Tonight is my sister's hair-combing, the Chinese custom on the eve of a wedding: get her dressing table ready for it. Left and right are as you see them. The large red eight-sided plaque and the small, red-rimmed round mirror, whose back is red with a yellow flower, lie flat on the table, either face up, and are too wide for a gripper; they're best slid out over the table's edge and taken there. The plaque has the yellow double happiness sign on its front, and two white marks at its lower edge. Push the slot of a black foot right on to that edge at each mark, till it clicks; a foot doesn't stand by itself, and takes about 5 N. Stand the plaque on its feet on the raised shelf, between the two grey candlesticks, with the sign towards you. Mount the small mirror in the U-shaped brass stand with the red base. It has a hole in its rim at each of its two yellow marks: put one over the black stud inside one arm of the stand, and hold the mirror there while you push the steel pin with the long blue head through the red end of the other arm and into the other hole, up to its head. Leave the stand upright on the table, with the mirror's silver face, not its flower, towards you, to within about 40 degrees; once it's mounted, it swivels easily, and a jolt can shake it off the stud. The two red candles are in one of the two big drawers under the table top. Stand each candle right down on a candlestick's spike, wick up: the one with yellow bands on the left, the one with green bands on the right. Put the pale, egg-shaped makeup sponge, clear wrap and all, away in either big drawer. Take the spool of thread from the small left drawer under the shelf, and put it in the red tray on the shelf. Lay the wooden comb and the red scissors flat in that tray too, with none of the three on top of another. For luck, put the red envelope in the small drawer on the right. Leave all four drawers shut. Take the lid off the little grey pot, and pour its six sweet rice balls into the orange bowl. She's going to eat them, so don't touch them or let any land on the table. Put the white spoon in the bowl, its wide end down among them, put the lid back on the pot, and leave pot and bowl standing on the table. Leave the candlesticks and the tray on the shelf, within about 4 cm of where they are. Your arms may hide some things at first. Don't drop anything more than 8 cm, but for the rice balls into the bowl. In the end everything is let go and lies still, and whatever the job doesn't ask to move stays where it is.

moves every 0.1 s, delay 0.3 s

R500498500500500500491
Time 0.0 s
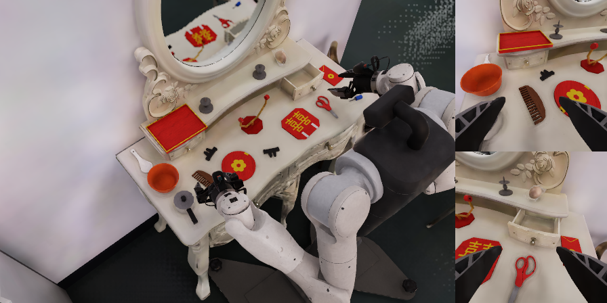C558 R600772494434557549557496582083e666765394 L487777396469559574592498540083e571763309

R500497500500500500491
R500497500500500500494
R500498501
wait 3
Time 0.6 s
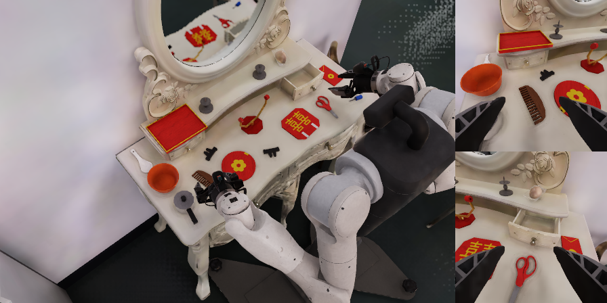C558 R600772494434557549557497582075e666765395 L487777396469559574592498540083e571763309

hold
R501501502e502499500
R502507506e508497504
R504515513e516494508
R507524517e522491512
R511529522499501499500e526489516
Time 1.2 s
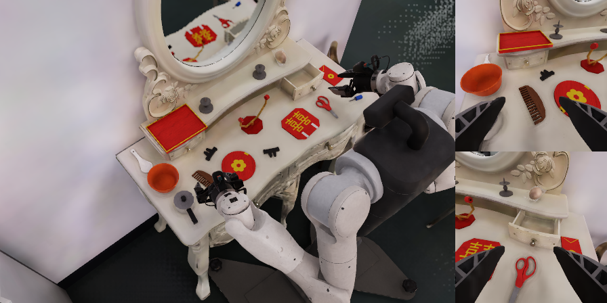C558 R600772495433556549557497582075e667765396 L487777396469559574592498540083e571763309

R517533526498504500500e528486518
R522534528497506500500e528484519
R528534529496508499500e526482520
R530531529497509498500e523482520
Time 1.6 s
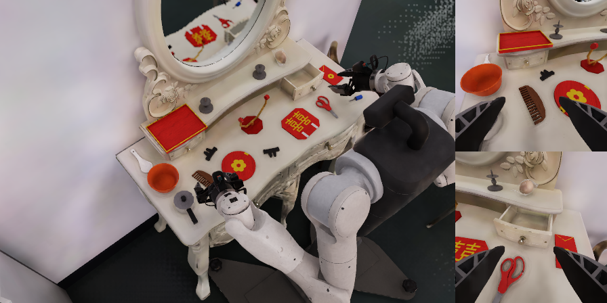C558 R603779503434555550559497581075e675761401 L487777396469559574592498540083e571763309

R531527526497509498500e519484517
R526522519498508499500e514487512
R518514512499505499500e508492507
R507508503e503497503
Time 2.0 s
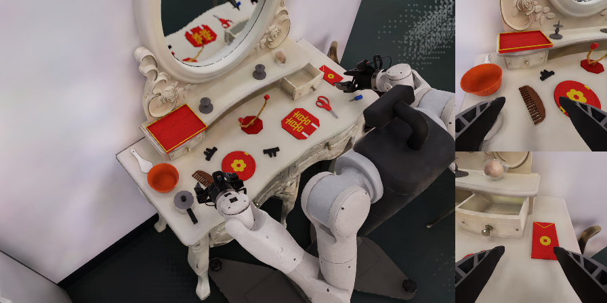C558 R614790516440557556568500573075e685755409 L487777396469559574592498540083e571763309

R502503500
R500502499
R500502499
R500502499
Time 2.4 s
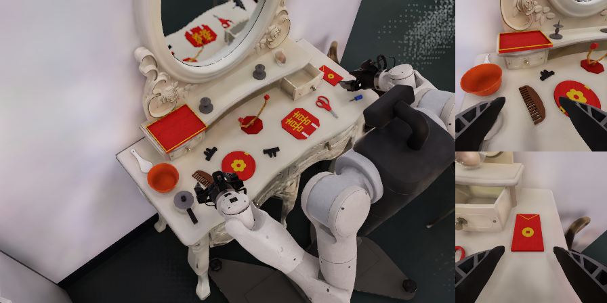C558 R620795521444558559572500569075e688751412 L487777396469559574592498540083e571763309

R500502499
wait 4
R497503503
R495506505
R494506507
R494505507
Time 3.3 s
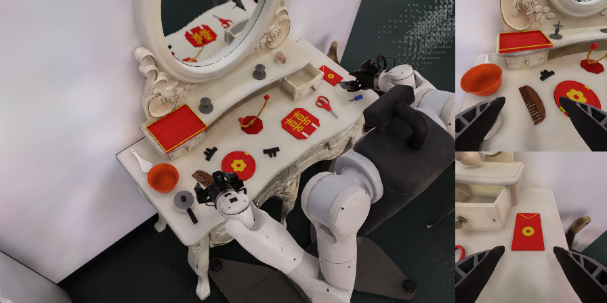C558 R620795520444559559572500569075e688752412 L487777396469559574592498540083e571763309

R494504506
R495504505
R496504505
R496503505
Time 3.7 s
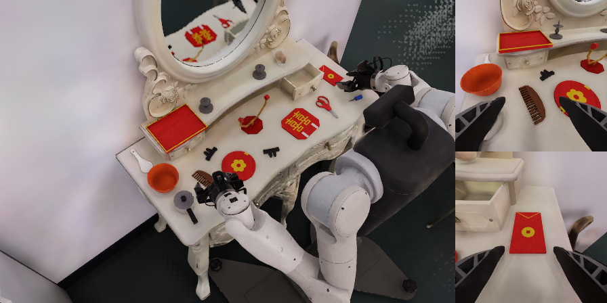C558 R618798523444559559572500569075e687753415 L487777396469559574592498540083e571763309

R496503505
R497502504
R498501503
R498501503
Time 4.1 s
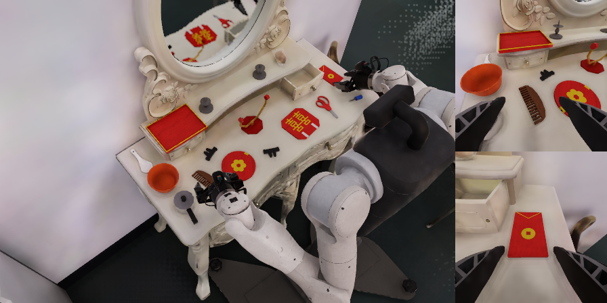C558 R616800524444559558572500569075e685753416 L487777396469559574592498540083e571763309

R497501503
R497502503
R497502504
R497502504
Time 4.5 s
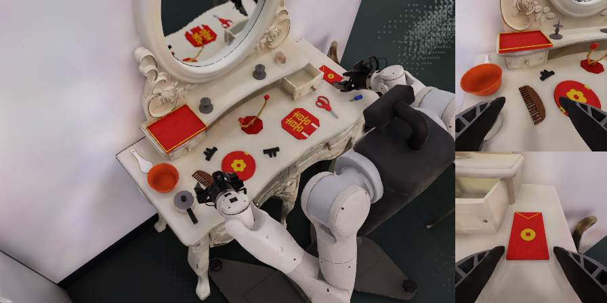C558 R615801525444559558572500569075e684754417 L487777396469559574592498540083e571763309

R497502504
R497502503
R497502504
R497502504
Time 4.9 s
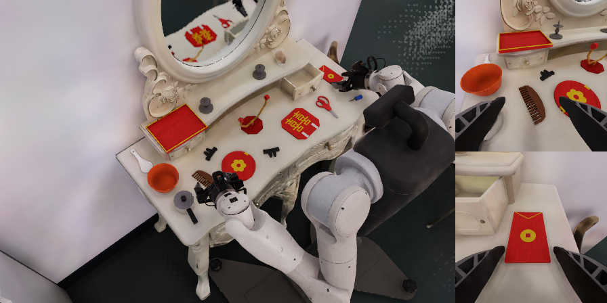C558 R614802526444559558572500569075e684754419 L487777396469559574592498540083e571763309

R498501503500500500460
R499500501500500500460
R500500500500500500460
R500500500500500500460
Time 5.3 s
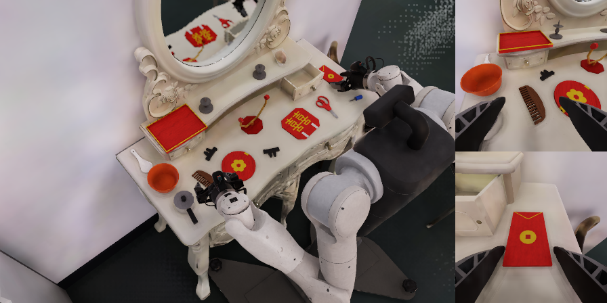C558 R613803527444559559572500569075e683755420 L487777396469559574592498540083e571763309

R500500500500500500460
hold
hold
hold
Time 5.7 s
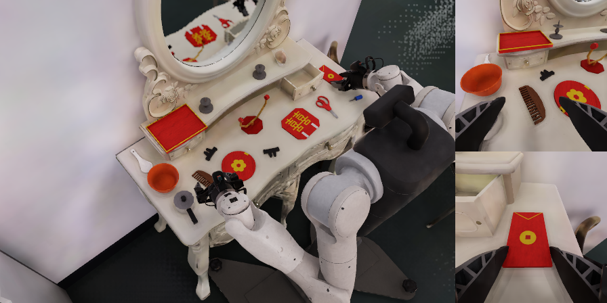C558 R613803527444559559572500569061e683755420 L487777396469559574592498540083e571763309

hold
R500479500
R500459499
R499445495497499497490
R500447489492500494490
R488453485490500492490
R476462482489500491490
R475476486493499493490
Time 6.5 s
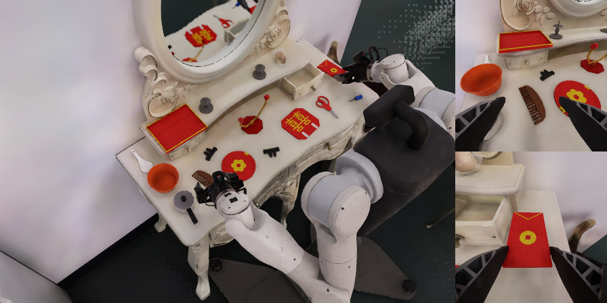C558 R614790525446565554572502569062e685751422 L487777396469559574592498540083e571763309

R484490485493499491490e522448540
R486496485493499492490e511459532
R489496490495499494490
R488494492496500496490
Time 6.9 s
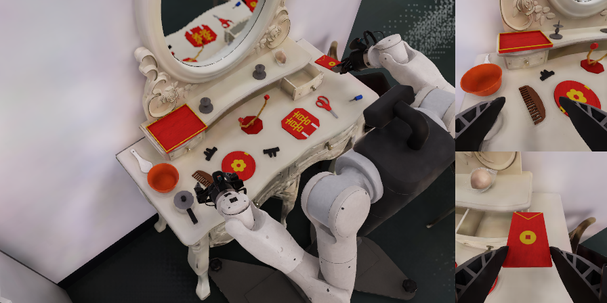C558 R607777520453575546574504568062e690741434 L487777396469559574592498540083e571763309

R489493493497500497490e498479519
R488493494497499496490e498475521
R488495494497500495490
R487494495497500495490
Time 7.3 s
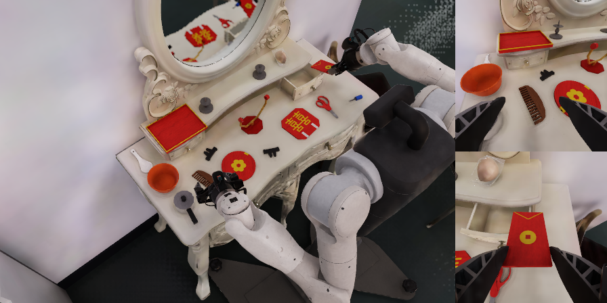C558 R603776515459582540574504567062e691730445 L487777396469559574592498540083e571763309

R487494494497500496490e490484519
R488493496497500497490e490484518
R491495497497500496490
R492496498
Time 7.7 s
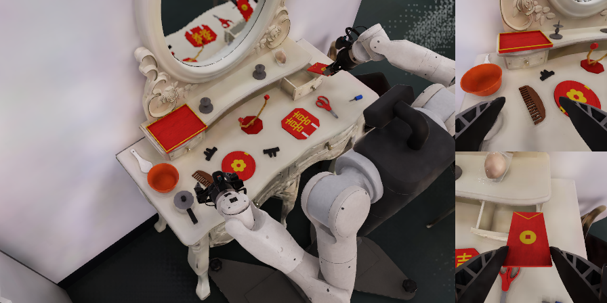C558 R598774512465587535575503567062e688724452 L487777396469559574592498540083e571763309

R491496498499500499490e492495509
R492497498499501498490e492492510
R493496499499501497490
R492497499
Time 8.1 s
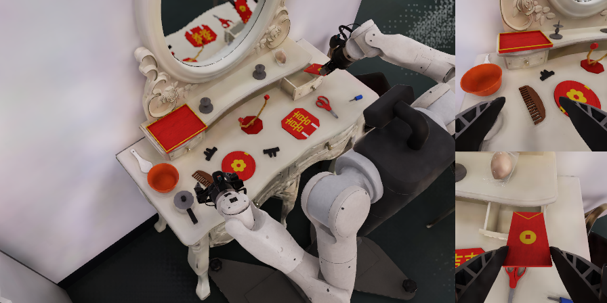C558 R595773510469589532575503566062e684722457 L487777396469559574592498540083e571763309

R492497499499500499490
R493498499498501498490e493493508
R493497499e494490509
R496497501500501499490
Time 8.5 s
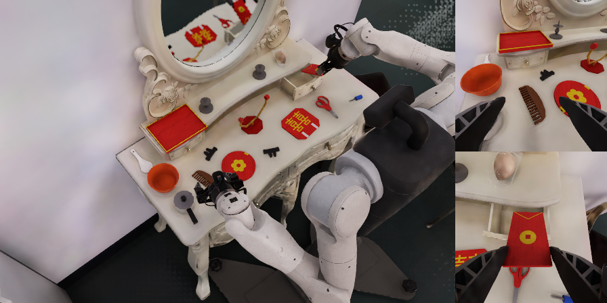C558 R592772510472591531576501565062e681721460 L487777396469559574592498540083e571763309

R496498499499500499490
R495498499498500499490
R495498499499500499490e494493506
R495498499499501499490e495490507
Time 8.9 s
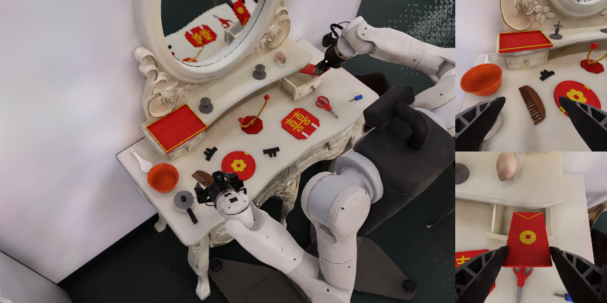C558 R590771509474592529576501564062e678720463 L487777396469559574592498540083e571763309

R496498500499501498490
R495497500
R494498499499500499490
R495498499e494491506
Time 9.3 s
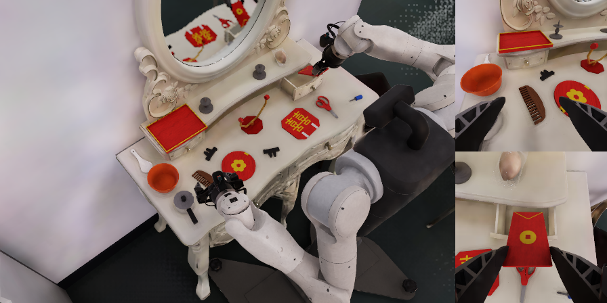C558 R588771509476593528577501564062e676718465 L487777396469559574592498540083e571763309

R496499499499500499490e497488505
R500498501
hold
hold
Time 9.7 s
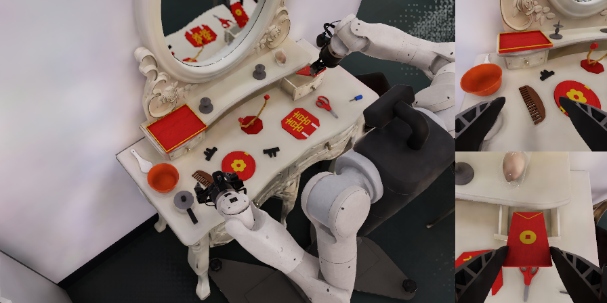C558 R586771508477594526577501564062e673717466 L487777396469559574592498540083e571763309

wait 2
R500506501
R500512501
R500514499
R499514499
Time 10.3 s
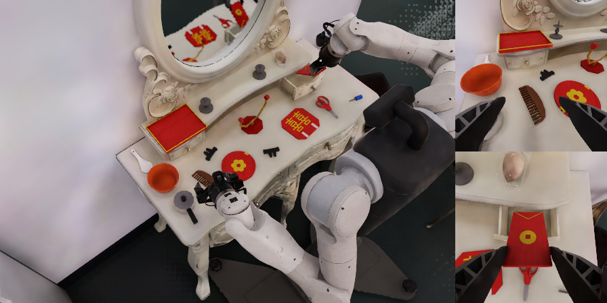C558 R586771508478594526577500564062e673716467 L487777396469559574592498540083e571763309

R498514500e499498501
R499512500e499496502
R498508505
R494508508
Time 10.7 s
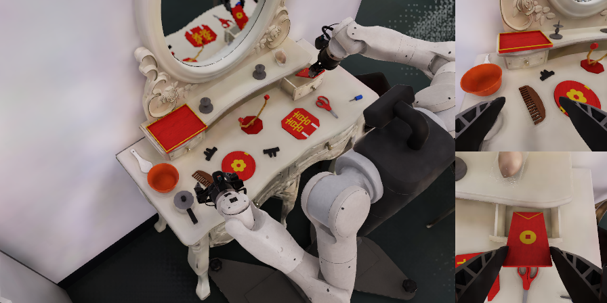C558 R585775509478594526577500563062e673717467 L487777396469559574592498540083e571763309

R493507506
R494507506
R493508508
R493508507e492497505
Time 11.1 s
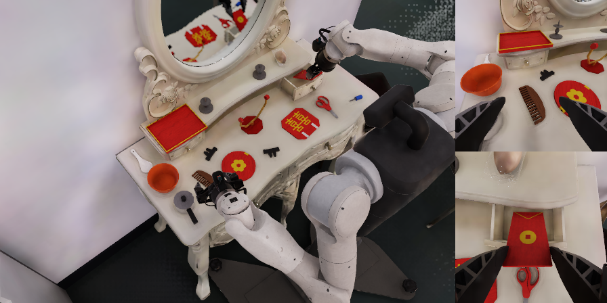C558 R584779511478594526577500563062e671717468 L487777396469559574592498540083e571763309

R494507506e493494505
R495504508
R494505506
R495505505
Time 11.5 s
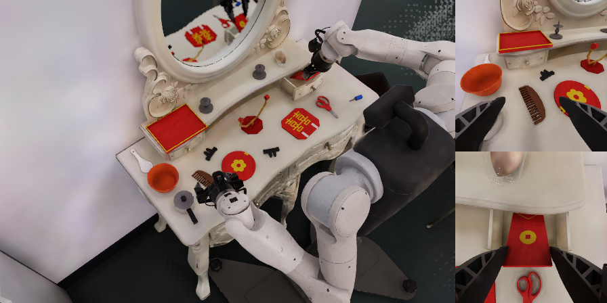C558 R582782513478594526577501563062e668718469 L487777396469559574592498540083e571763309

R496504504
R496504504
R496504503e495493504
R496504503e496491504
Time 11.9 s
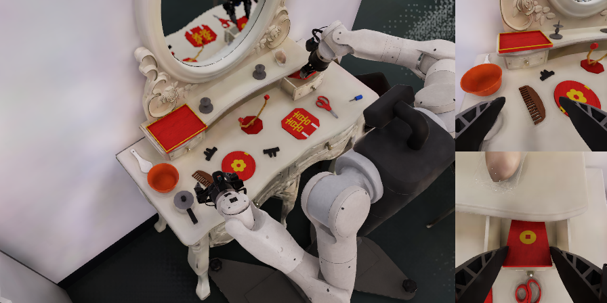C558 R580784516478594526577500563062e665718470 L487777396469559574592498540083e571763309

R498502505
R497502504
R497502502
R497502502
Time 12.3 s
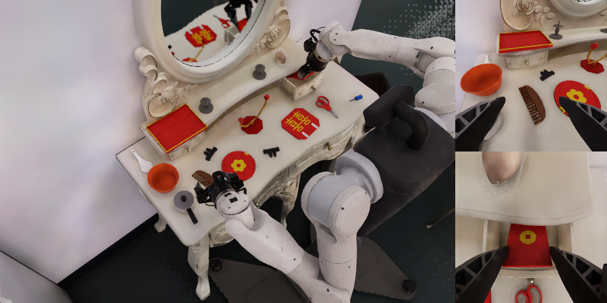C558 R578786517478594526577500563062e663717471 L487777396469559574592498540083e571763309

R497503502
R497503502e497493503
R497503502e497491503
R498501504
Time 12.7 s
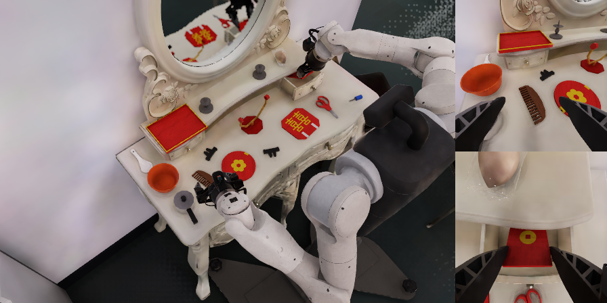C558 R578786519478594526577500563062e662717471 L487777396469559574592498540083e571763309

R497502504
R496503503
R497503502
R498502501501500500514
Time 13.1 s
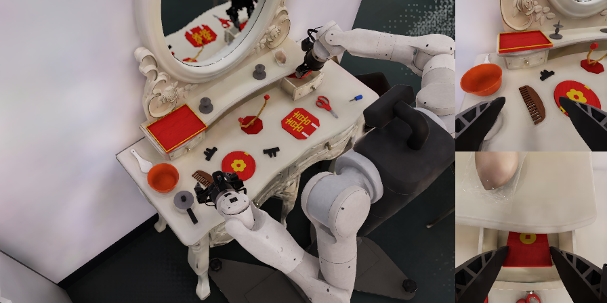C558 R577787520478594526577500563062e661715472 L487777396469559574592498540083e571763309

R499501500501500500510e500494501
R499501498500499500509e500494501
hold
hold
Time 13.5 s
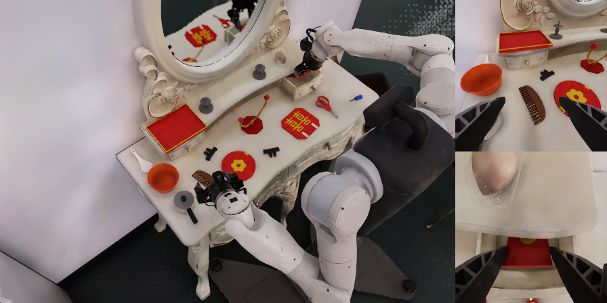C558 R576788521478594527578500563066e659715473 L487777396469559574592498540083e571763309

hold
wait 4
R505481494500500500460
R509462489500500500460
R507458487502500502460
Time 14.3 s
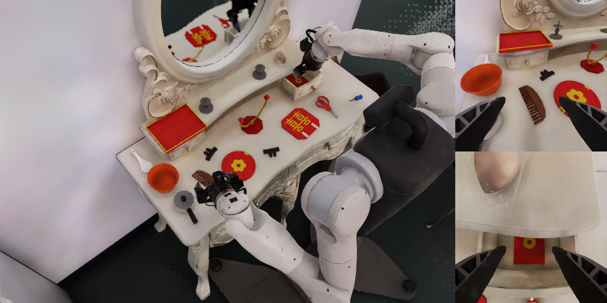C558 R575788521478594527577500564071e660713473 L487777396469559574592498540083e571763309

R506467484504500504461
R504487484505500504473
R501501487505500504491
R500511486503499503500
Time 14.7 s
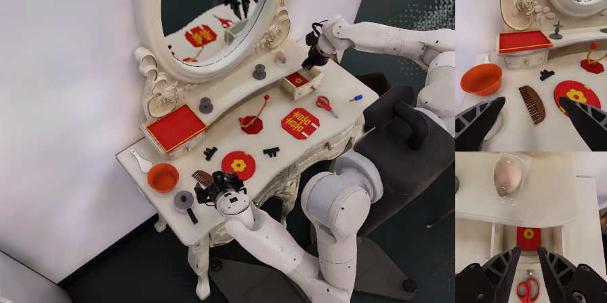C558 R579776516477593528578500563018e666710472 L487777396469559574592498540083e571763309

R502512487503500503500
R502512487504500503500
R502512487504500503500
R502512487504499503500
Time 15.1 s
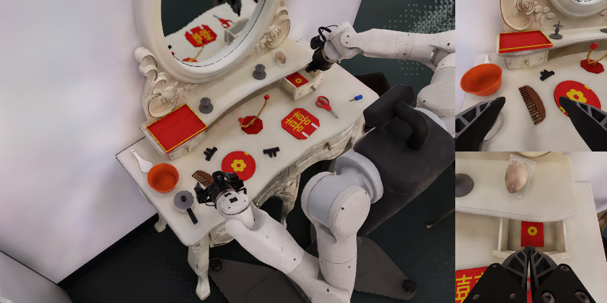C558 R580776511472590535578500563000e672709469 L487777396469559574592498540083e571763309

R503512488504499503500
R503513488504500503500
R502513488504500503500
R502513487503500503500
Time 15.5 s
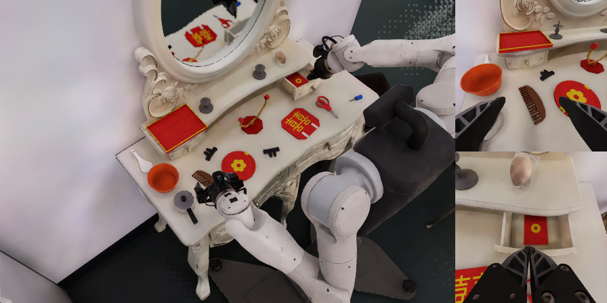C558 R580780508467585541577500563000e676709467 L487777396469559574592498540083e571763309

R502510490502500503500
R501510494503499503500
R500511496504500503500
R501513495503500503500
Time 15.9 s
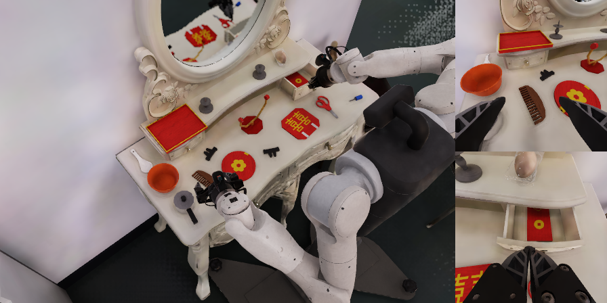C558 R581784504463581546578500563000e679710465 L487777396469559574592498540083e571763309

R500511495503500503500
R501510496503500502500
R500509496502500502500
R499509496502499502500
